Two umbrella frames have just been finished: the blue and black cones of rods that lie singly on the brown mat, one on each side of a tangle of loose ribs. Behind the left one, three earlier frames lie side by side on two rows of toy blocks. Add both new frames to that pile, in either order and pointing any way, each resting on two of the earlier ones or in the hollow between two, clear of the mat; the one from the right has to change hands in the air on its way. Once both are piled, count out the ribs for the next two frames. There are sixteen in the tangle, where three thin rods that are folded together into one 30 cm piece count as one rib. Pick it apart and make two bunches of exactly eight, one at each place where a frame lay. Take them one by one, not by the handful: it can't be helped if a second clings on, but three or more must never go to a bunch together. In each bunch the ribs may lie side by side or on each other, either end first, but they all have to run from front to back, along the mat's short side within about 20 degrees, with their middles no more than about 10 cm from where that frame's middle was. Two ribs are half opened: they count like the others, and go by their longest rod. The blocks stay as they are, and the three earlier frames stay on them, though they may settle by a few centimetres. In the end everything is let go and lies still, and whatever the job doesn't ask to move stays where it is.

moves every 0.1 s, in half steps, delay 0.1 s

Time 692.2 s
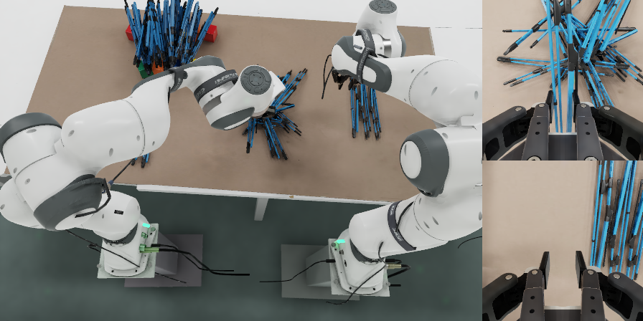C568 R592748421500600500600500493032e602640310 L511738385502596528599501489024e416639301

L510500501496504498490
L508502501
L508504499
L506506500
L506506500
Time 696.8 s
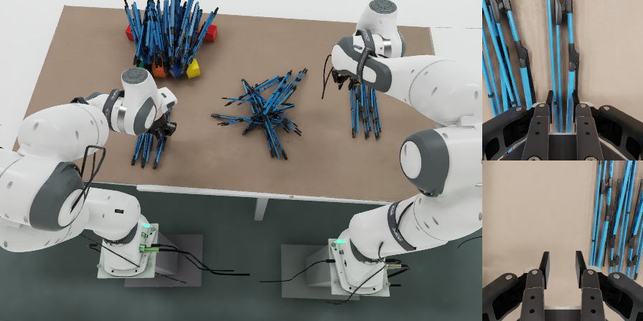C568 R592748421500600500600500493032e602640310 L429774383499600495599500489023e405638293

hold
hold
hold
R485504509498504504510 L502498500500498500514
R467508518499510508510 L502498500500498500511
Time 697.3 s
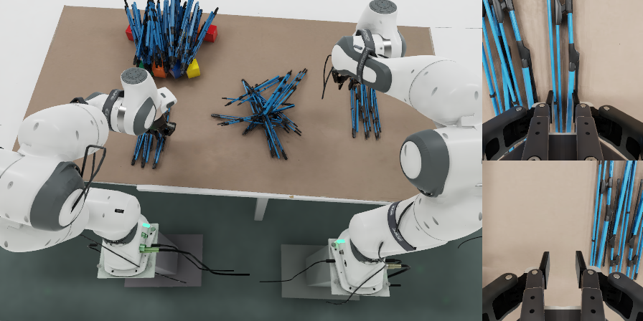C568 R591748420500600500600500493032e602640310 L429774383499600495599500489023e405638293

R433516543496528524510 L502478500500498500511
R404526565495544538500 L502456500
R382536593494560551500 L496416500
R371546609490570557500 L490380499
R381552609490564551500 L466346498504498500500
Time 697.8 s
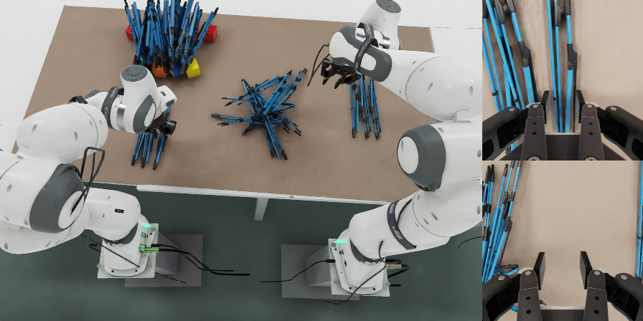C568 R576748425476597502593523471042e602641314 L429771383499600494599500489034e405639290

R395552600489556541500 L446328496508496499500
R419558578492536525500 L433334493510496497500
R436562561493520513500 L433348487510498495500
R453558543494510504500 L447382486508500495500
R465554537496508502500 L463410485506502496500
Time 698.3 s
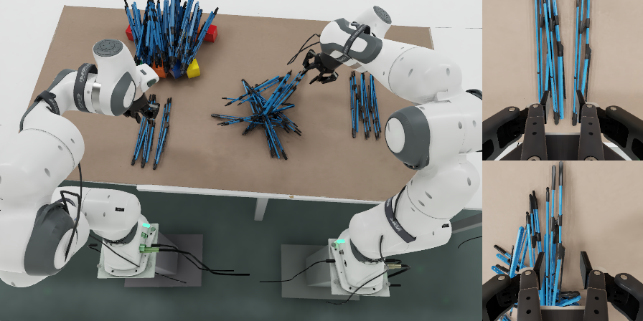C568 R560757436457590506575540448042e600646326 L419745385499600498600501493034e402644273

R470550532498506500500 L481444487
R472548528 L493466486
R472548526 L497480488
R472548526 L499482488
R472550526 L499482488
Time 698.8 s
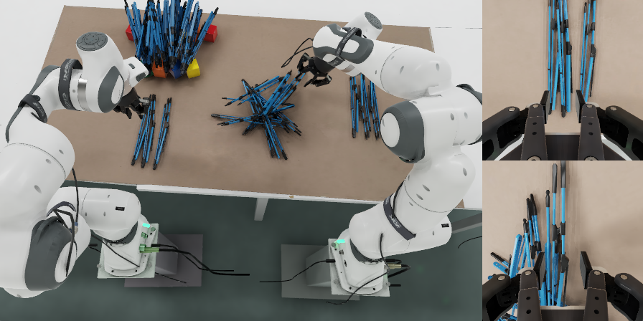C568 R556763438456590506574540447042e599648331 L416738384499600501600501494034e402646267

R472550526 L499482488
R476540526 L499484490
R480530526 L501486492
R484522525 L502492494
R486518523 L504496496
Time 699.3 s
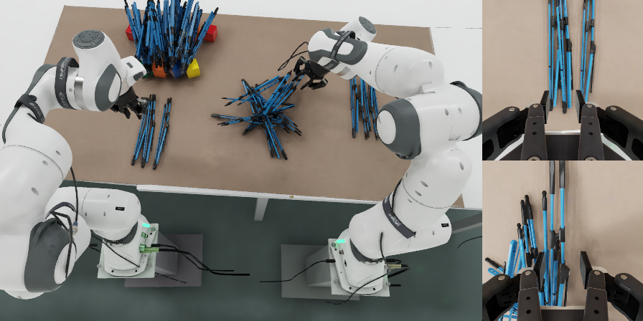C568 R554768438456590506574540446042e598650334 L415736383500600500600500493034e401647266

R487516521 L504500498
R493514515 L506504500
R499510508 L506506500
R502504504 L506506500
R504498500 L506506500
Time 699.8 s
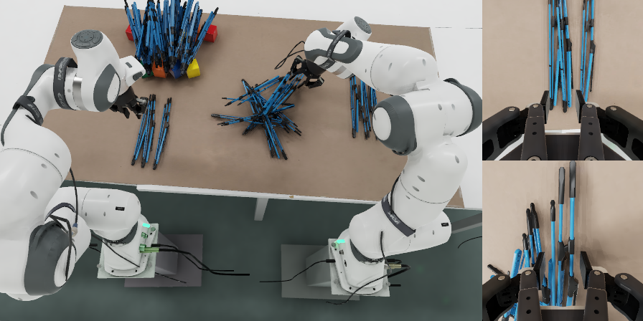C568 R552770441456590506574540446042e597652337 L415735383500600501600500492034e401647265

R504494496 L504506500
R502494494 L504506500
R502494494 L502506500
R502494494 L502504502
R502494494
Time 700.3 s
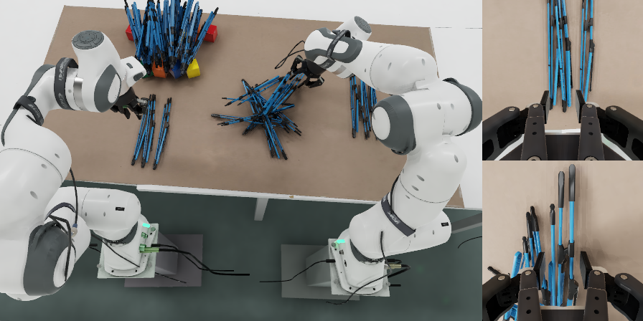C568 R552771442456590506574540445042e597652337 L415735382500600500600500492034e401647265

R502494494
R502494494
R502496494 L502502504
R502498494 L502502504
R501500492 L502502504
R501500492 L502502504
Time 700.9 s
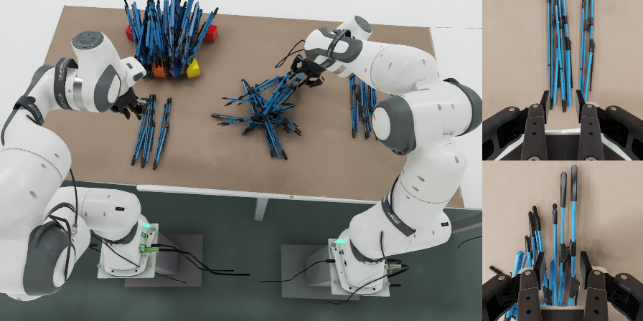C568 R552770442456590507574540445042e597652337 L415735382500600500600500492034e401647265

R501502492
R502500494
R502500496
hold
hold
hold
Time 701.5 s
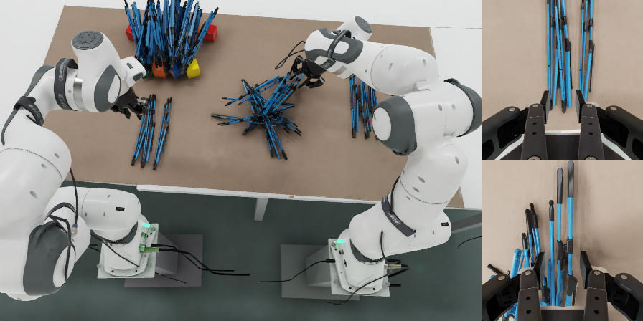C568 R552770441456590506574540445042e597652336 L416736383500600500600500492034e401647265

hold
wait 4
R500500500500500500460
R500500500500500500460
R500500500500500500460
R500500500500500500475
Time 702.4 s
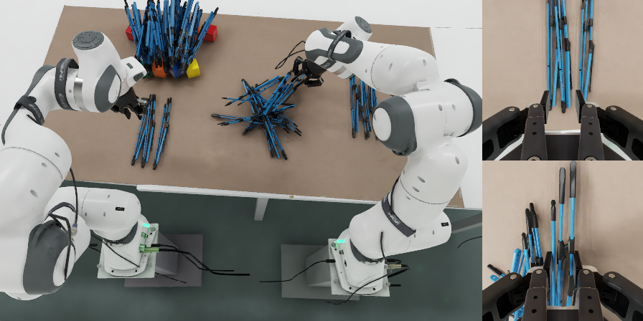C568 R552770441456590506574540445025e597652336 L416736383500600500600500492034e401647265

R500500500500500500475
R500500500500500500475
R500482500
R500466500
R500436502
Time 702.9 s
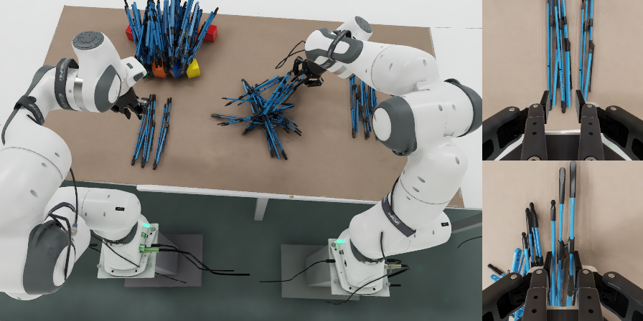C568 R552769441456590506574540445025e597651336 L416736383500600500600500492034e401647265

R502414502
R502398504
R504390504
R506392506
R506394506
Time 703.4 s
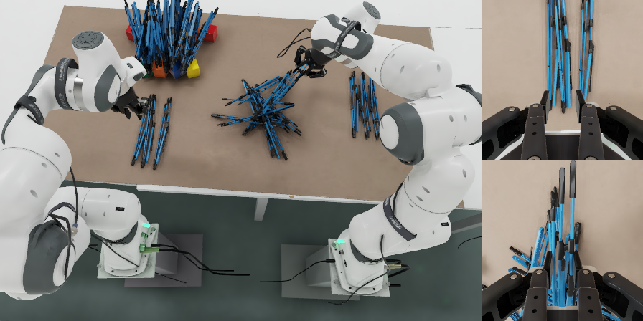C568 R552753440454589506572541445025e598647329 L416736383500600500600500492034e401647265

R507414508
R507432510
R507464510
R507486512
R509502511500498494490
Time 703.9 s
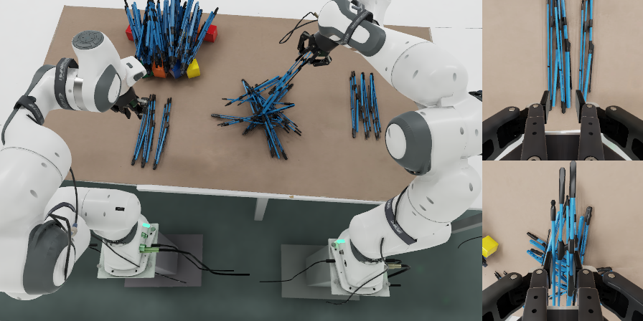C568 R551737440454589507572542445025e599644323 L416736383500600501600500492034e401647265

R509506511500498494490
R509506511500498494490
R507506512500498494490
R505504512
R501504512
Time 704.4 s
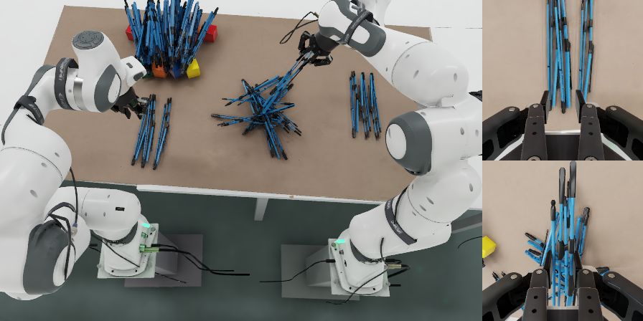C568 R552737440456589506573540445025e599644323 L416736383500600501600500492034e401647265

R499504512
R499506510
R498506506
R498504502
hold
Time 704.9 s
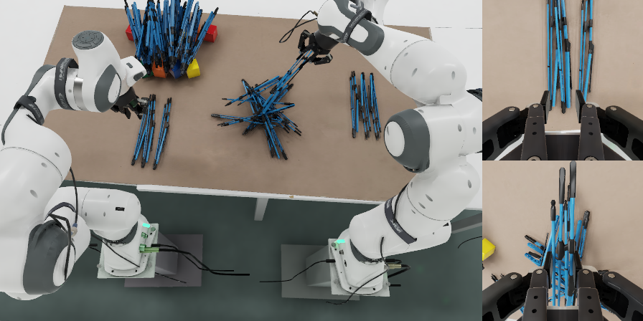C568 R552738441456590506574539445025e599645324 L416736383500600501600500492034e401647265

R500496498
R500496498
R500496496
R500498496
R500498496
R500498496
R500498496
R500498496
R518504495502498498490
R533512492502494498490
R571528487506480494490
R605542480507468489490
R639556476511452483490
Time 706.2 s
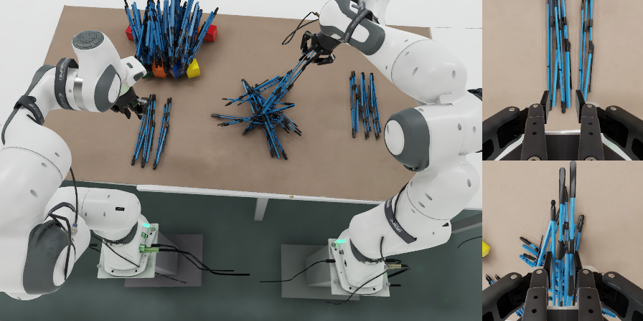C568 R557740441458591505577538449025e600645325 L416736383500600500600500492034e401647265

R655564475513440479490
R657568475512434477490
R655570475512434477490
R633572478511444481490
R613574482509454487490
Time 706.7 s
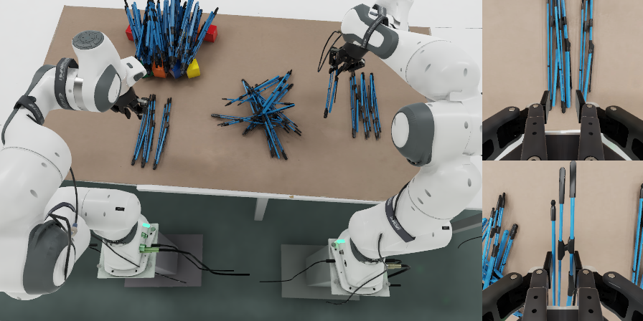C568 R586750437472596499595527483025e604645326 L416736383500600500600500492034e401647265

R576586491508470493490
R548598497506482496490
R522594500504490498490
R510588501502492500490
R506570504502494500490
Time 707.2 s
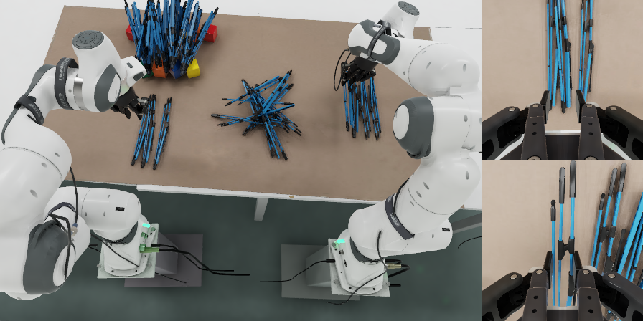C568 R599764434477597497597523498025e606647330 L416736383500600500600500492034e401647265

R502556504504494502490
R500538504504496502490
R498524504
R498514502
R498510502
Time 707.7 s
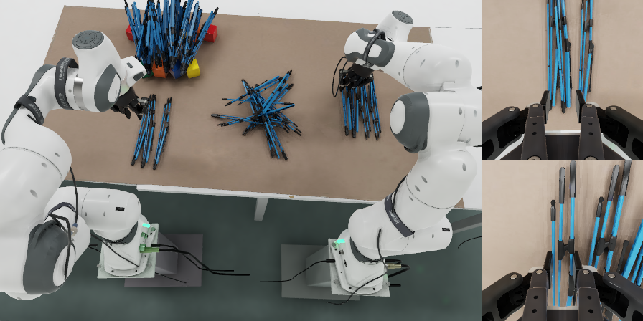C568 R599772435478597496598522498025e606650334 L416736383500600500600500492034e401647265

R498510502
R498510502
R496510502
R496508500
R496504502
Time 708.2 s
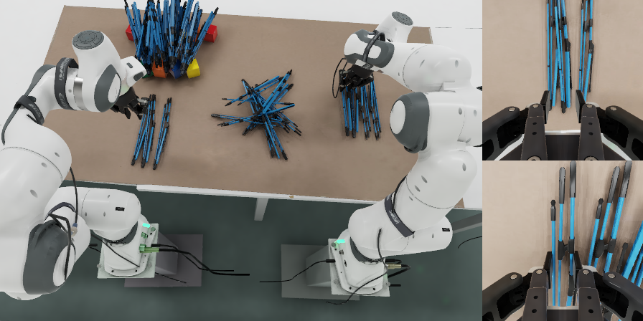C568 R600773435478598497598522500025e606650334 L416736383500600500600500492034e401647265

R496502502
R496500502
hold
hold
hold
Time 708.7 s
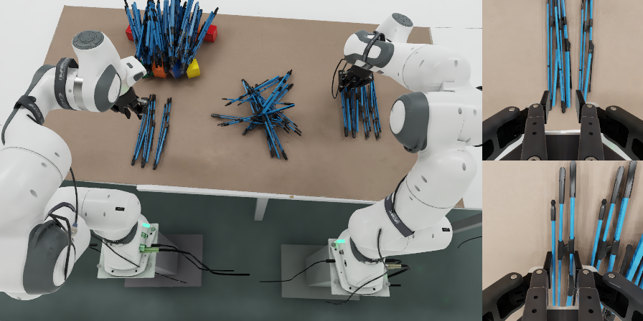C568 R599773435477597498597523500025e606650334 L416736383500600500600500492034e401647265

hold
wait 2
R500480500500500500520
R500460500500500500520
R486430495500500500520
R471404486498500500513
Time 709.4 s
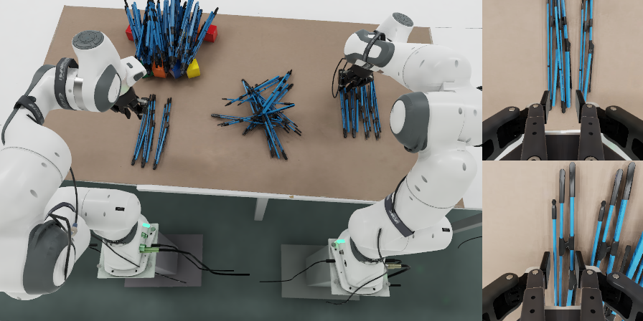C568 R599772435477597498597523500037e606649333 L416736383500600500600500492034e401647265

R431402465494510504500
R396412447490520507500
R363432430487532511500
R346448417483538513500
R339456409481542513500
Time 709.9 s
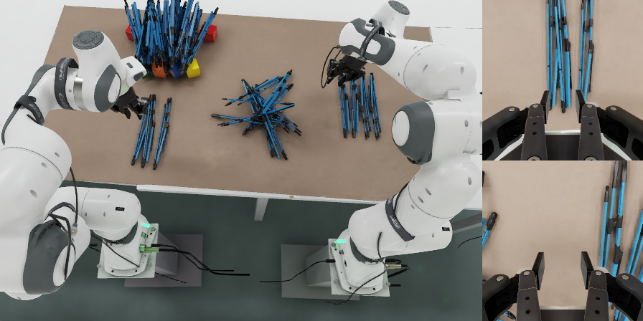C568 R582758432470595498595529491044e604645326 L416736383500600500600500492034e401647265

R341458407479546516500
R345456409481546515500
R349454413481546515500
R356456416485544513500
R362458420487540511500
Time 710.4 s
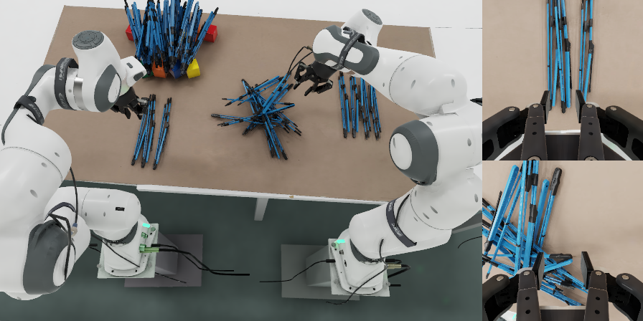C568 R550752419457590495585538463044e599642317 L416736383500600500600500492034e401647265

R385466430490532507500
R405474439492524505500
R435498457494516502500
R454520469496512500500
R472530480498508498500
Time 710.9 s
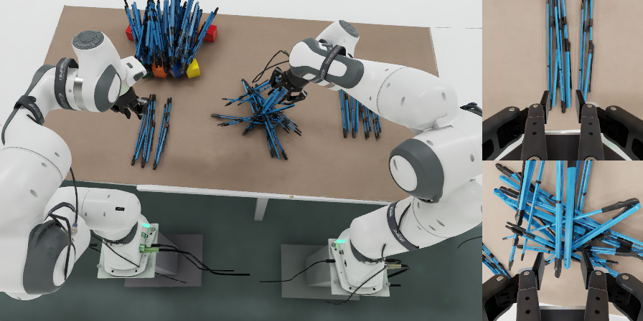C568 R528748409452588497576540449044e596640311 L416736383500600500600500492034e401647265

R479536487498506498500
R479536491
R478536496
R476534496
R476532496
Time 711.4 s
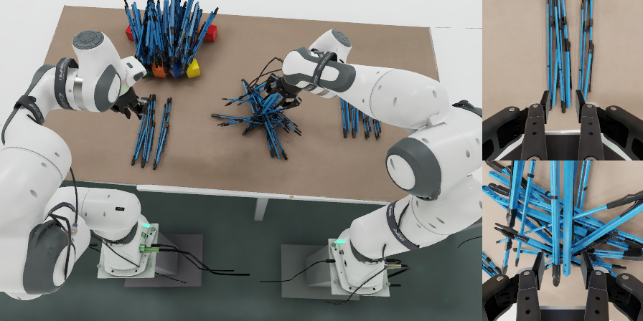C568 R525754407452588497575540447044e595641312 L416736383500600500600500492034e401647265

R480522495
R486512497
R490504497
R492498499
R494498498
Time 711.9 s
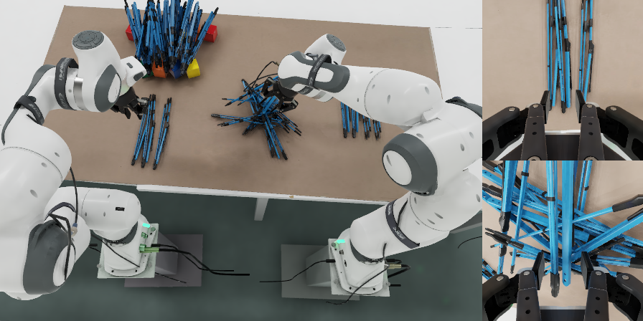C568 R523758407452588497575539446044e594642315 L416736383500600500600500492034e401647265

R496498498
hold
hold
hold
hold
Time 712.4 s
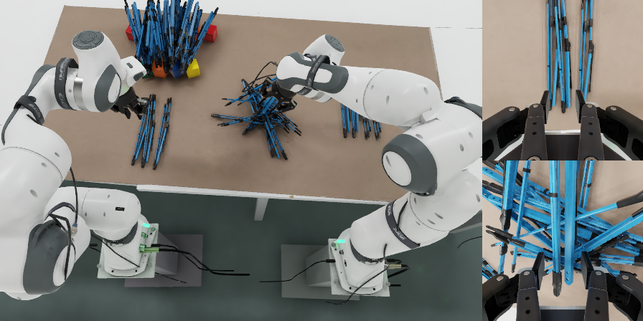C568 R522758407452588497575539446044e594642315 L416736383500600500600500492034e401647265

hold
hold
hold
R500498500500500500460
R500498500500500500460
R500498500500500500460
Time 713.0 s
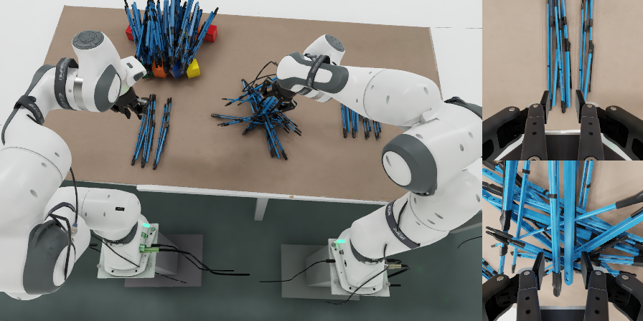C568 R522758407452588497574539446035e594642315 L416736383500600500600500492034e401647265

R500498500500500500473
R500498500500500500476
R500498500500500500476
R500480500500500500476
R500462500
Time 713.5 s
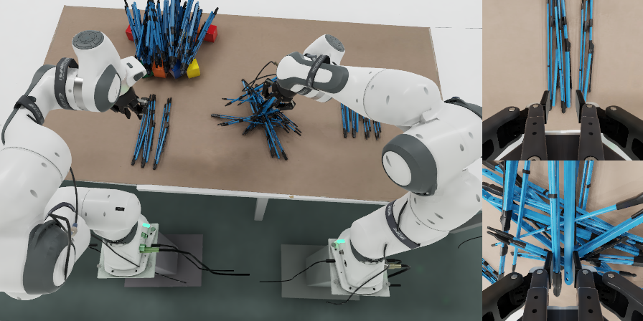C568 R522758407452588498574539446024e594642314 L416736383500600500600500492034e401647265

R506440498
R514424493
R547442487499494492490
R579464482499490484490
R629496477498484470490
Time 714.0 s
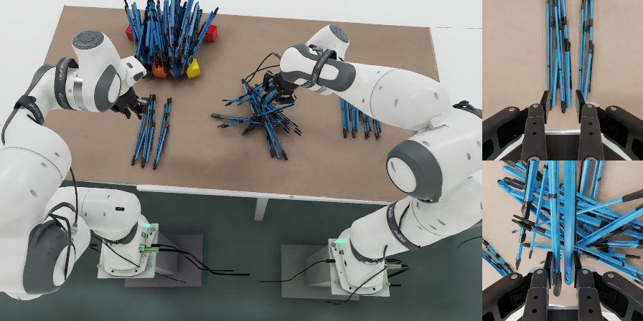C568 R523748408451587498574540446024e595640311 L416736383500600500600500492034e401647265

R666516472497480460490
R692526468496476450490
R704528463496472444490
R704524461496468438490
R704522459495466436490
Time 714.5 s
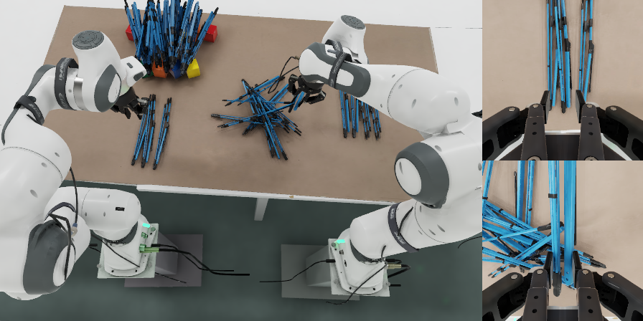C568 R552751405476597491588518457024e599639307 L416736383500600500600500492034e401647265

R702522462495466436490
R702520462495466436490
R702520462496468438490
R702518462496468440490
R686516463496472448490
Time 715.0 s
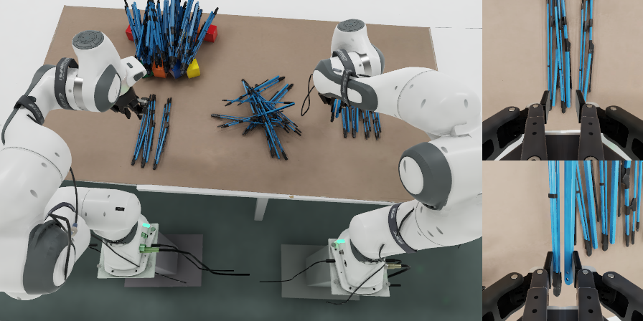C568 R588755401517598487595480477024e600639305 L416736383500600500600500492034e401647265

R672512464497476456490
R634524468498482470490
R602536475501486480490
R565550481501488488490
R539560487501490492490
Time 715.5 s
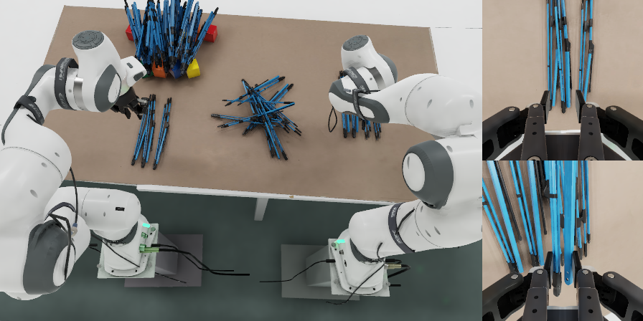C568 R613761397538592488591460486024e602638304 L416736383500600500600500492034e401647265

R524558492500492494490
R518556497500494494490
R518542501500496494490
R520528503500496494490
R520518503500496494490
